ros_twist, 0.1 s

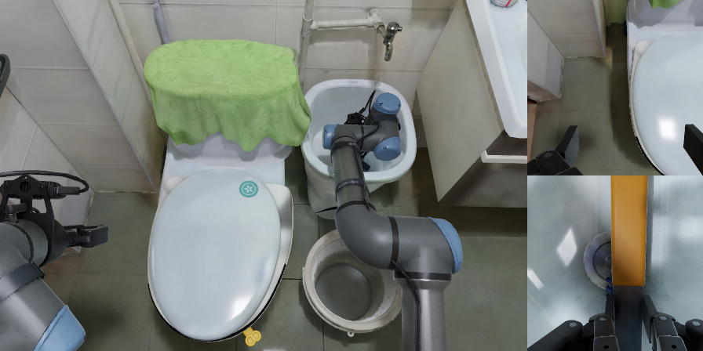R 857 -369 254, -5 9 -100, 77 -64 -9, 26. L 370 298 816, 48 3 -88, 1 -100 -3, 87. Camera 113 -49 1523, 47 1 -88, 2 -100 0

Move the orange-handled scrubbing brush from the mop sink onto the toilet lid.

right_twist: {linear: {x: -0.028, y: 0.003, z: 0.223}, angular: {x: 0.00, y: -0.01, z: -0.07}}
right_gripper: {position: 0.000}
left_twist: {linear: {x: 0.000, y: 0.000, z: 0.000}, angular: {x: 0.00, y: 0.00, z: 0.00}}
left_gripper: {position: 0.087}
